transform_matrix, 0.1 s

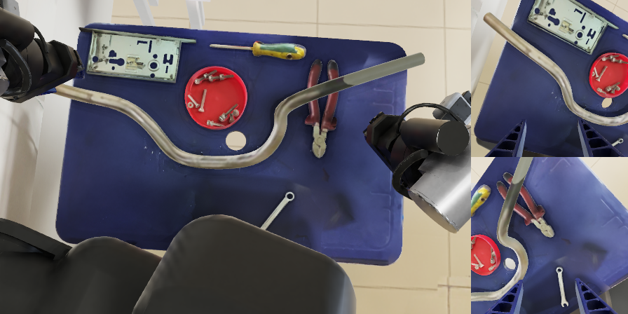R 352 -151 273, 26 15 -95, -40 -88 -25, 48. L 271 344 276, 23 -5 -97, 68 -71 20, 49. Camera 130 2 1147, 15 6 -99, 37 -93 0
right matrix: 0.877 -0.404 0.260 0.352 -0.451 -0.879 0.154 -0.151 0.166 -0.252 -0.953 0.273; gripper: 0.048
left matrix: 0.696 0.680 0.231 0.271 0.706 -0.707 -0.047 0.344 0.131 0.195 -0.972 0.276; gripper: 0.049

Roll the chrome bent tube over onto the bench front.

right matrix: 0.851 -0.461 0.249 0.370 -0.509 -0.842 0.178 -0.138 0.128 -0.279 -0.952 0.253
left matrix: 0.611 0.771 0.178 0.276 0.788 -0.613 -0.051 0.345 0.070 0.171 -0.983 0.256; gripper: 0.048
